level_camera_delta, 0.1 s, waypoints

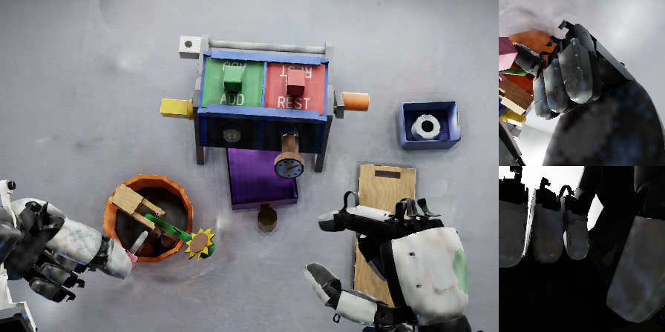R 78 716 115, -96 3 28, -25 31 -92, 35, tips 44 104 69, 46 44 74, 27 74 5, 40 74 -9, 51 73 -27. L -147 788 106, 92 30 24, -35 92 20, 16, tips 36 -93 67, 35 -50 69, 12 -75 5, 24 -76 -10, 38 -78 -26. Camera 890, 0 96 27, 100 0 0

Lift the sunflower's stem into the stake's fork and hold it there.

R500500500501500500506t500499500i500501500r500500500 L501503508499499498484
